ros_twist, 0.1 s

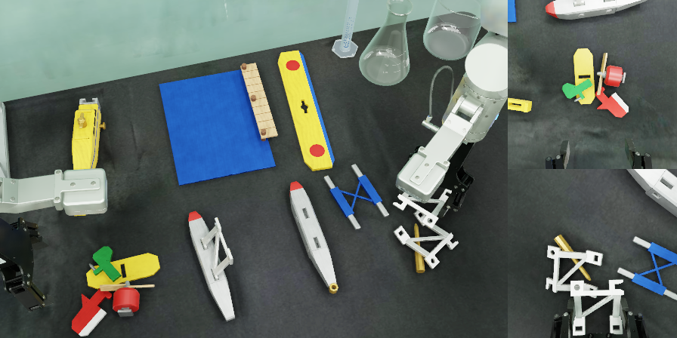R 469 -276 40, -15 19 -97, 78 63 0, 55. L 453 250 96, 1 -21 -98, -100 -2 0, 71. Camera 98 64 821, 51 -12 -85, -23 -97 0

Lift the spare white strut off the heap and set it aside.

right_twist: {linear: {x: 0.056, y: -0.060, z: -0.002}, angular: {x: -0.12, y: -0.10, z: 0.00}}
right_gripper: {position: 0.015}
left_twist: {linear: {x: 0.000, y: 0.000, z: 0.000}, angular: {x: 0.00, y: 0.00, z: 0.00}}
left_gripper: {position: 0.071}
